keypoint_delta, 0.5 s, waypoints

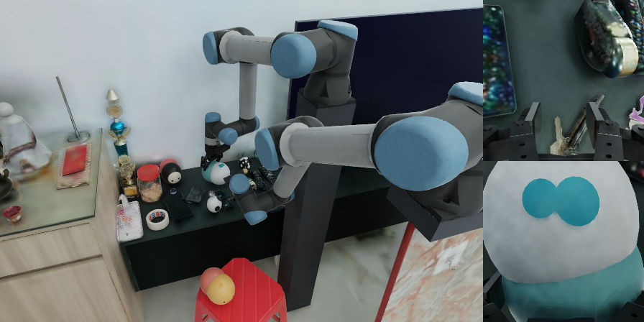R -153 1011 1323, -6 100 -8, -59 -10 -80, 85. L 5 1004 1104, 5 79 61, 90 -30 32, 38. Camera 1212, 0 59 81, 100 0 0

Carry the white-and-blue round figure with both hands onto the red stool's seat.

R511497496508501501490501503 L500500500496501498504499501
